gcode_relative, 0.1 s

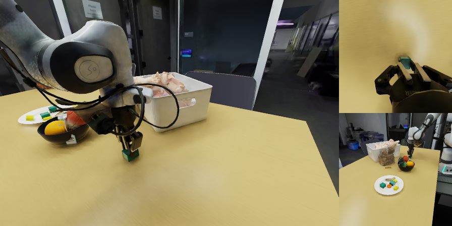R 403 -71 29, -2 -1 -100, 29 96 -1, 36. Camera 153 -347 341, 79 40 -46, 44 -90 -2

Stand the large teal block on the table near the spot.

G91 G1 X0.0 Y0.0 Z0.0 A0.0 B0.0 C0.0 S0.4
